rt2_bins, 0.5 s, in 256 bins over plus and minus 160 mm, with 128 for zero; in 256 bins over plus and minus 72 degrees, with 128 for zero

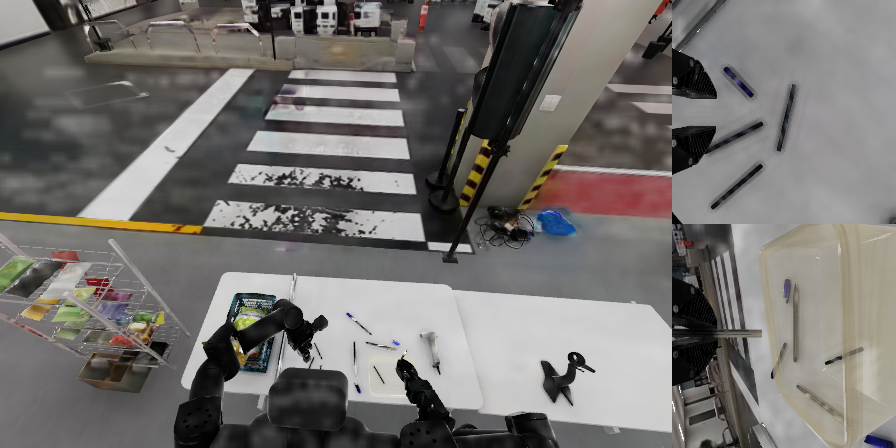R 344 -310 174, 83 29 -48, -21 95 22, 8. L 390 100 74, 0 1 -100, -72 -70 -1, 26. Camera -56 -59 1377, 70 3 -72, 5 -100 1

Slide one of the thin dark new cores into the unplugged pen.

0 128 128 128 128 128 128 255 117 115 124 128 128 162 187
